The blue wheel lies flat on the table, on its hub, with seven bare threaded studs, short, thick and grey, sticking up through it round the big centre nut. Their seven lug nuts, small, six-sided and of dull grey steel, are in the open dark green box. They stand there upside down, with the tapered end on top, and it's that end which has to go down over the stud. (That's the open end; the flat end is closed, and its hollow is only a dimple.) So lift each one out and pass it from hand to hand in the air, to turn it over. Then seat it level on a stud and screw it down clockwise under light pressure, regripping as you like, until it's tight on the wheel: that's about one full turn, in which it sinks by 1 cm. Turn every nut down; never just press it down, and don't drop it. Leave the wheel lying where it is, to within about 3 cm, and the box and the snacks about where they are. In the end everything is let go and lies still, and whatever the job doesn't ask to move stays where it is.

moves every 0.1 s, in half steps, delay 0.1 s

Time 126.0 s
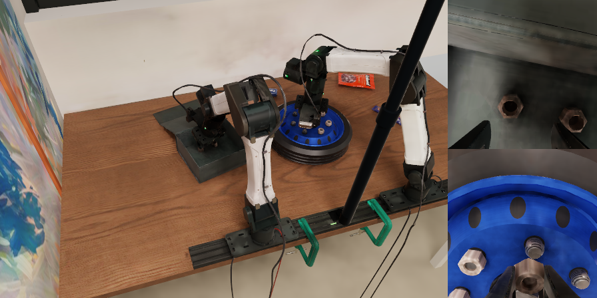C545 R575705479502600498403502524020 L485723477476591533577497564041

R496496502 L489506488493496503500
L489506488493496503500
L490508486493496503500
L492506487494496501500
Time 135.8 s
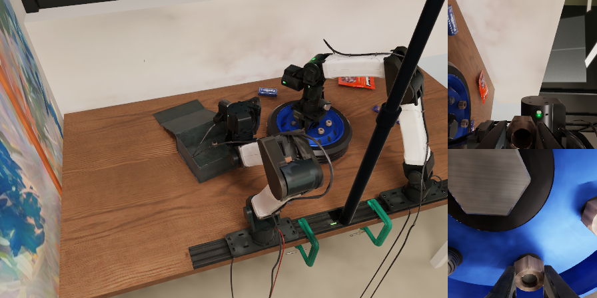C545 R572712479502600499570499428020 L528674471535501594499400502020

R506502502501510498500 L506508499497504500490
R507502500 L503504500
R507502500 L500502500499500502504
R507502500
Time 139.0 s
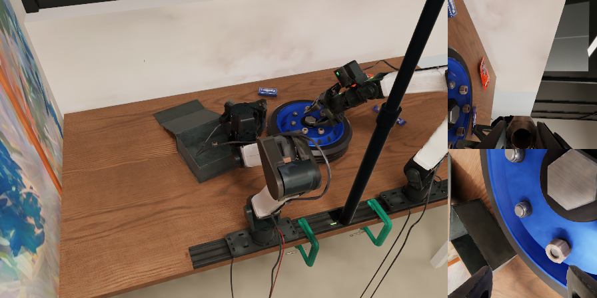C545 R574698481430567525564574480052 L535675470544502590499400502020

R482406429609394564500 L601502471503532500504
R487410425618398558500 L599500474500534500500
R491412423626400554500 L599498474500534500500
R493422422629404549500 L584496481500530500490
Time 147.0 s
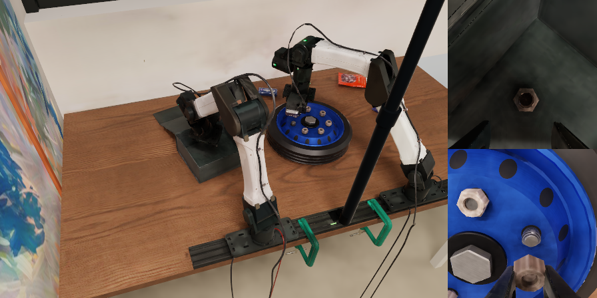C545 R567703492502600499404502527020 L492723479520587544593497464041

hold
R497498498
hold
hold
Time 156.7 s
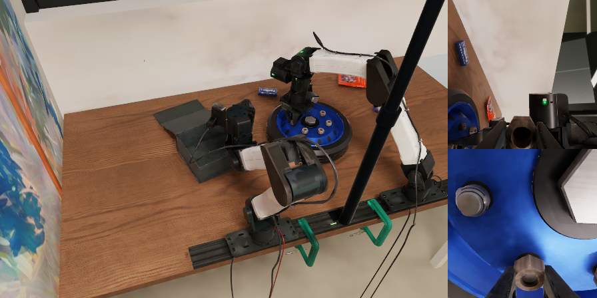C545 R563712490500600500569500428020 L520675470519502598505400501020

R499502502501512496500 L509508501497504490490
R499502502501508496500 L509506501497504493504
L508506503
L503504502498502499490
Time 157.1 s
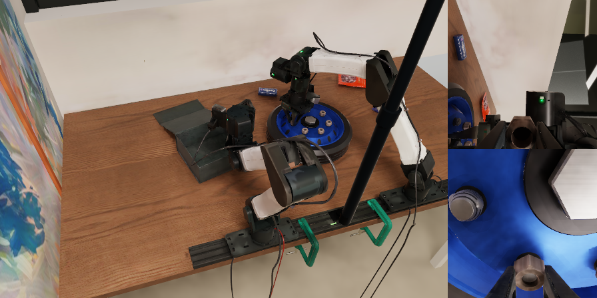C545 R563712490501600499564499423020 L521675470520502598499400502020

L500506503
L500506503500500500504
R502502504 L499504502
L500504500500500500490
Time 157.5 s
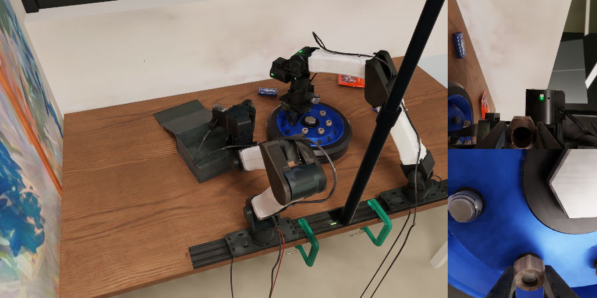C545 R563712490501600499563498422020 L521675470521502598499400502020

hold
L500500500500500500504
hold
L500500500500500500490
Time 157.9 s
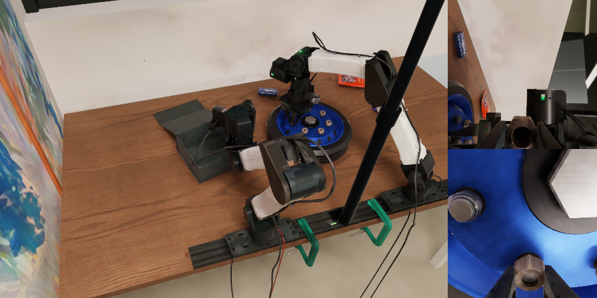C545 R563712490502600499563498422020 L521675470521502598499400503020

R500496503503498500533
R500490503502498501533 L500500500500500500504
R498468499505490521518
R496450492504480539500 L498500499500498500490
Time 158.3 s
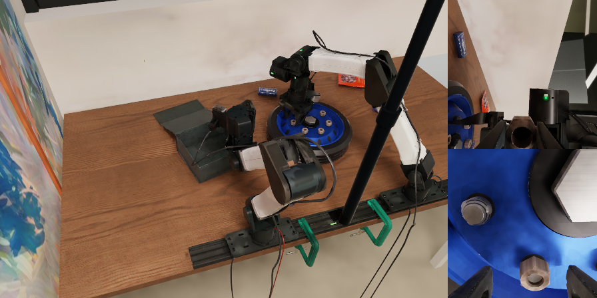C545 R563711492502600503563501422051 L521675470521502598499400503020

R499424477516452572500
R503408468524428595500 L500500500500500500504
R513416443537406597500 L499498502
R513434422551394592500
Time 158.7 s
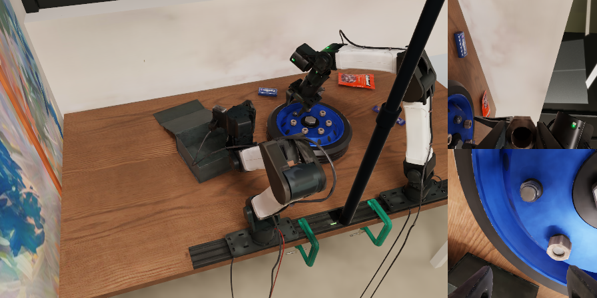C545 R563698495463591519568540439052 L521676470521502598499400503020

R514458400565388577500 L519498497502506501490
R517466392578386569500 L540498491502512501490
R518466391593390563500 L574498481503522502504
R521466390604394558500 L598492476506530502500
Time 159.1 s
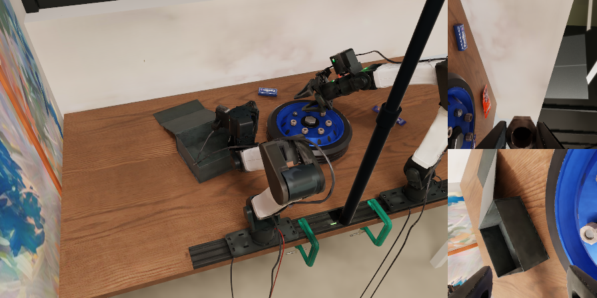C545 R566688488420555524556583498052 L526676470526502596499400503020

R523470387613400552500 L612494473504536501500
R526472386619404546500 L612500476502538501490
R529476386626410544500 L611500478500538500490
R532480388629416542500 L611500480497538500504
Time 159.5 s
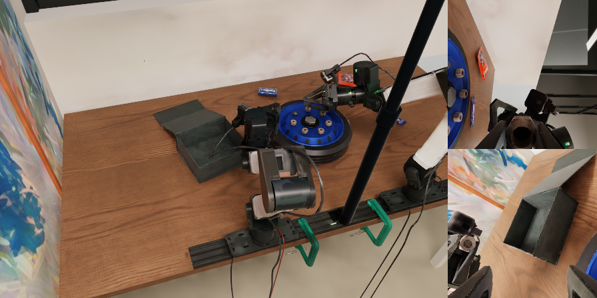C545 R568679479402517509518571568052 L545675466547500588499400501020

R531502400611426534500 L596500484497532500500
R530518411593438524500 L579498492497526500500
R527526426566450514500 L550492501499518502490
R525528440546462508500 L533482506502512501490
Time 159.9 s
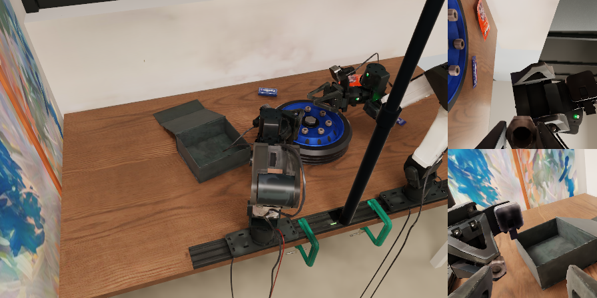C545 R570672470401498484484517597052 L562678461564503576500400504020

R520530453525472503500 L518476510504504501504
R519530462513480499500 L509476509
R517530468505484496500 L502480511
R517530473501486496500 L499478512504498501490
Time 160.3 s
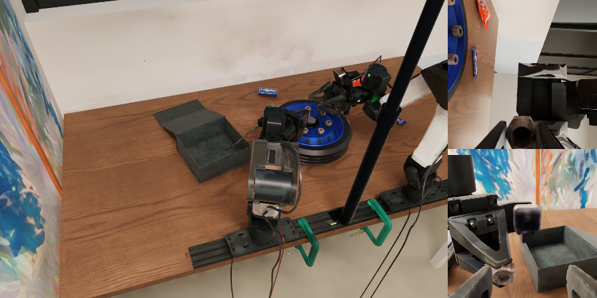C545 R571672467403498475475501597052 L565678461567504574500400505020

R517528473501486496500 L499478512
R516528474498488496500 L499478512504498501504
R513524478500490497500 L499482509
R509516484500492497500 L498490506
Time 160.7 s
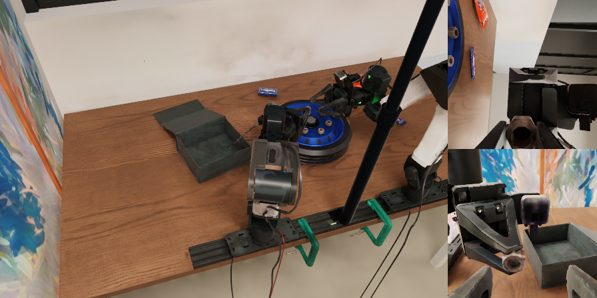C545 R573674465404498472472501596052 L565676462567503574500400504020

R504506491 L499496504
R501502496 L498498503502500501490
hold
L499502502502500501504
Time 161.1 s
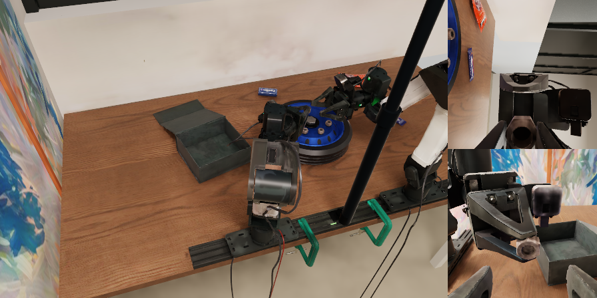C545 R573676463405499469469500595052 L565675462567503574500400504020

hold
hold
L498498499501500498490
L500496500501500498504
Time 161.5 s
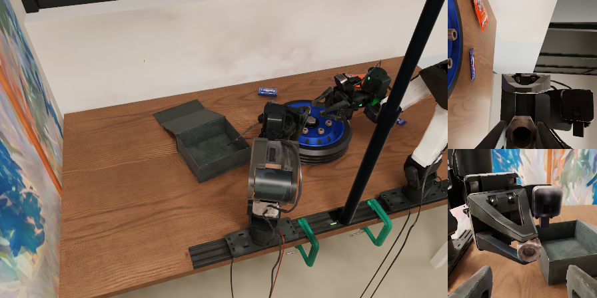C545 R573676463405499469469501595052 L565676463567503574500400504020

hold
hold
L500500500500500500490
hold
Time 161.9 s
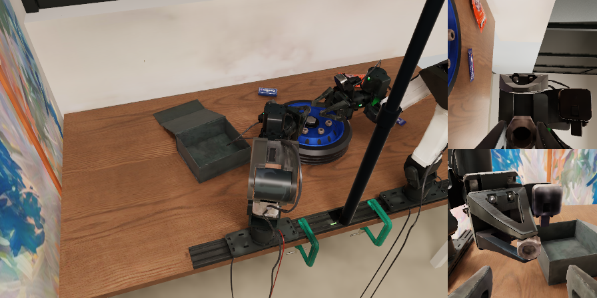C545 R573676463405499469469501595052 L565675463567502574500400503020

L500500500500500500504
R485502494
R466504489
R459502489
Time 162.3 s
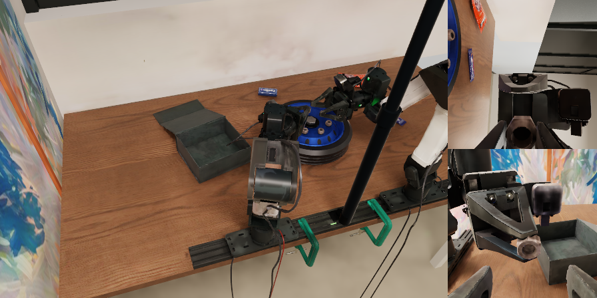C545 R573676463405500469469502595052 L565675463567502574500400503020

R457500492
R464498502
R469496505 L500502500500500500490
R478494511 L500500500500500500504
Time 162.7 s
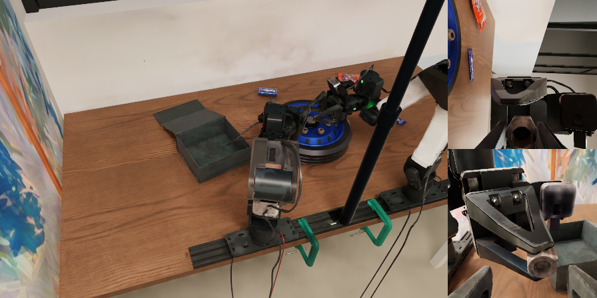C545 R568677459405500468468502595052 L565675463567502574500400503020

R482494512
R486492512
R488494511
R489494509
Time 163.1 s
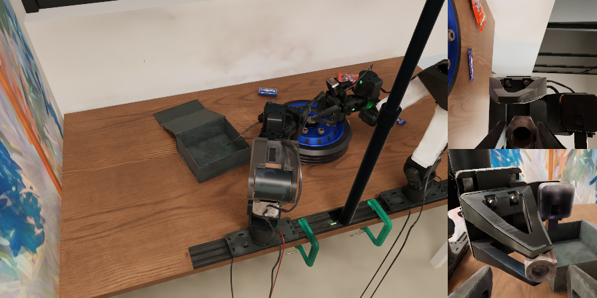C545 R567677460405500469469502595052 L565675463567502574500400503020

R489494509 L498500499498500499490
R490494508 L501500498498500499504
R495496504 L501500498
R496498502
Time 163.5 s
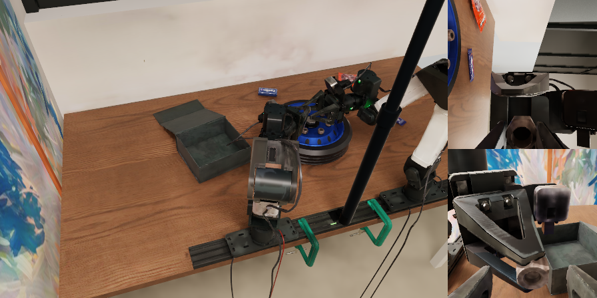C545 R566677461405500470470501595052 L565675463567502574500400503020

hold
L498500499500500500490
hold
L501500498500500500504
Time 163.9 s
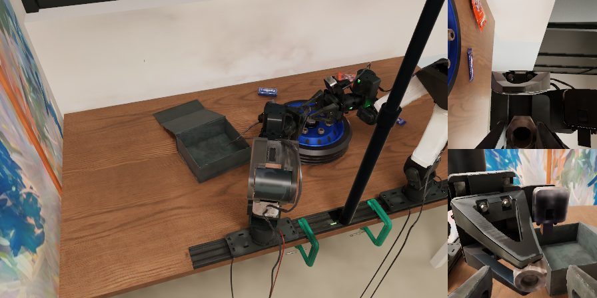C545 R565677461405500470470501595052 L565675463567502574500400503020

R500500500500500500461
R500500500500500500461
R500500500500500500482
R500500503500502500491 L501500498500500500490
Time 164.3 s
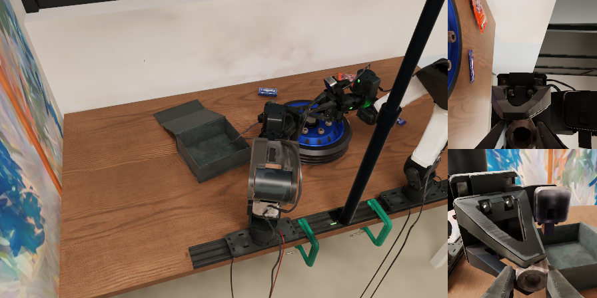C545 R565677461405500469469501595023 L565675463567503574500400503020

R500500503500502500491
R502500501500502500491 L501500498500500500504
R503500502 L492500494501498498519
R505500503 L485500490503496500519
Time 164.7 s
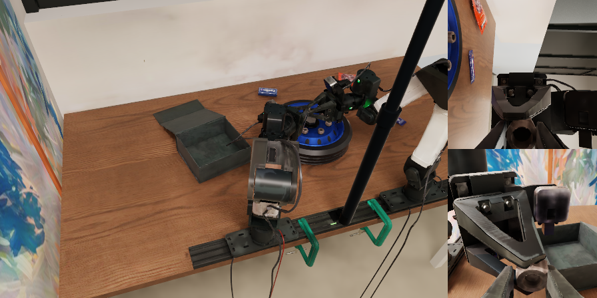C545 R565677461405500469469501595021 L565675463567502575500400503023

R517504521505518496494 L458506480511482520511
R527510538510532492494 L431518473519468540500
R525516579541552470494 L393518474527452580500
R519522609568562448504 L367524485529442613500
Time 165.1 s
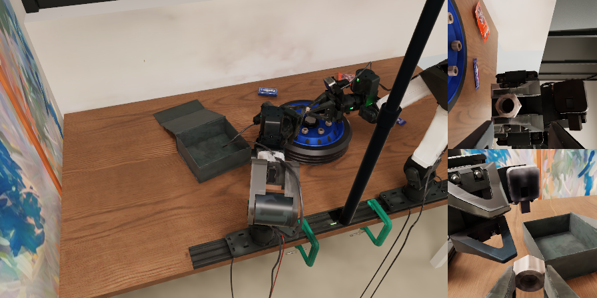C545 R567681464403507479479509597020 L559675458560506580510400501038

R508506628607538431500 L353520490516450638500
R501492642622510417500 L349496497505460653500
R501498635613476405500 L353486497479482656500
R501518625596454394500 L357492495455498652500
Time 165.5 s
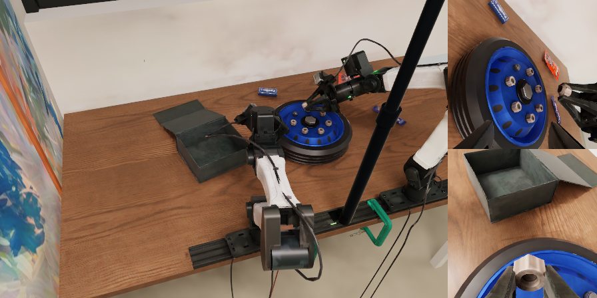C545 R569686481415553504495484599020 L538681453527538588564424513038

R503530614579430394500 L375494498445512627500
R503528607566414399500 L393504499441520605500
R501536593550400408500 L420504500454520576500
R499548578536390413500 L440500502467518555500
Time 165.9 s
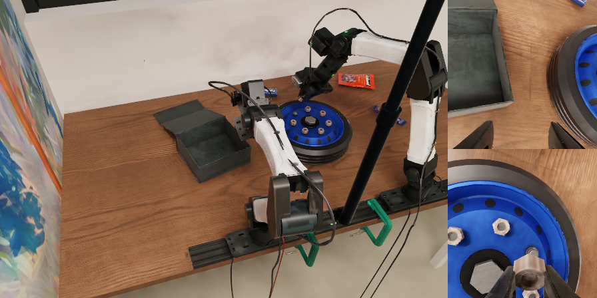C545 R570690496460591502447475581020 L522681452499572569594478525038

R497558549523404433500 L460498501480512535500
R495564531513422450500 L473500503490508522500
R498552513505450469500 L482502502494504513500
R495540507499472484500 L484504501494502508500
